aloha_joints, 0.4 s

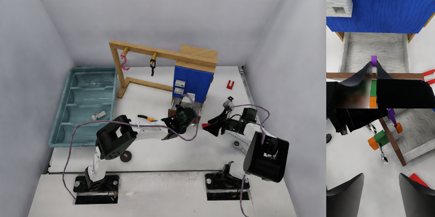R joints -21 79 30 -16 -75 -40, 256 -236 106, 46 86 -24, 76 -52 -39, 59. L joints -64 119 77 14 -44 -20, 340 -125 122, 91 -26 -33, -27 -96 2, 9. Camera -167 10 942, 53 -2 -85, -2 -100 1
[-1.112, 2.077, 1.352, 0.250, -0.768, -0.357, 0.09, -0.373, 1.383, 0.532, -0.274, -1.307, -0.692, 0.64]

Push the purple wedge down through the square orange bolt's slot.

[-1.110, 2.106, 1.336, 0.295, -0.761, -0.345, 0.00, -0.373, 1.383, 0.532, -0.274, -1.307, -0.692, 0.64]
